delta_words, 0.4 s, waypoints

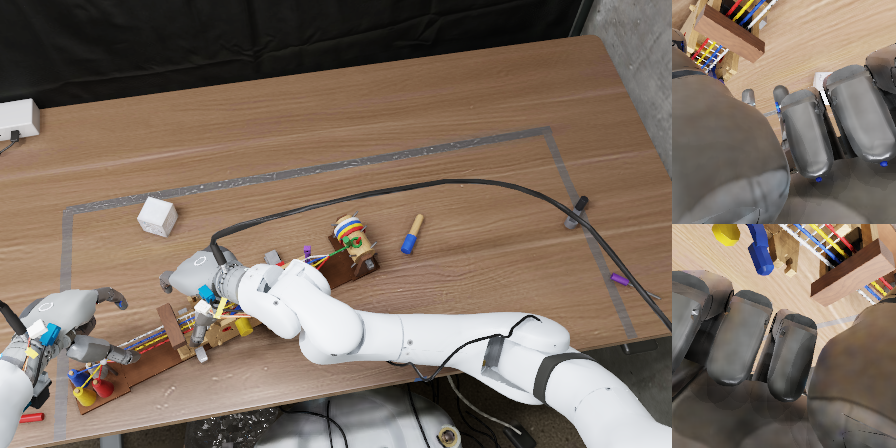R -236 975 349, -14 98 -13, 48 -5 -88, 91, tips -76 -111 232, -75 -220 232, -30 -145 134, -9 -147 131, 10 -153 122. L -327 931 299, 26 96 -3, -38 14 91, 78, tips -72 124 225, -72 217 225, -30 153 127, -9 155 123, 10 161 115. Camera 1131, 0 88 47, 100 0 0

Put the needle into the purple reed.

R right 73 up 50 away 19 tipleft 1 close 41t508478502i510524503m500500500r500500500 L right 0 tipaway 0 open 2t500500500i500499500r500500500
